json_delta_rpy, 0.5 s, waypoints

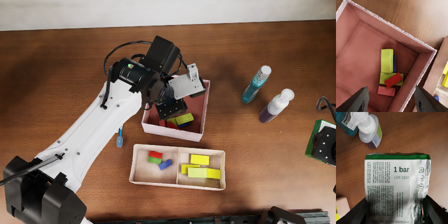R 184 -332 275, 42 -19 -89, -42 -91 0, 49. L 330 -15 187, 12 -43 -89, -95 -30 1, 46. Camera 65 22 794, 37 -1 -93, -4 -100 -1

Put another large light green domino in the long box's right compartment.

{"right": {"rotation": {"roll": 0.0, "pitch": 0.1, "yaw": 0.1}, "grip": 0.38}, "left": {"position": {"x": 44.6, "y": -3.7, "z": -97.5}, "rotation": {"roll": -2.5, "pitch": 24.5, "yaw": -2.9}}}
